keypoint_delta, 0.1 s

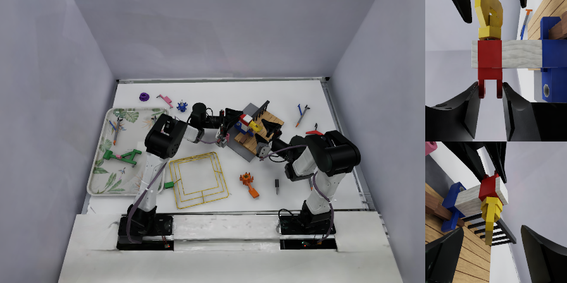R 201 845 548, -76 4 65, 24 -91 34, 75. L 119 847 615, 100 0 -5, 1 100 0, 27. Camera 959, 0 87 50, 100 0 0

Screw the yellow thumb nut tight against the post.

R500500500499505499502496502 L503500500500474496500527497
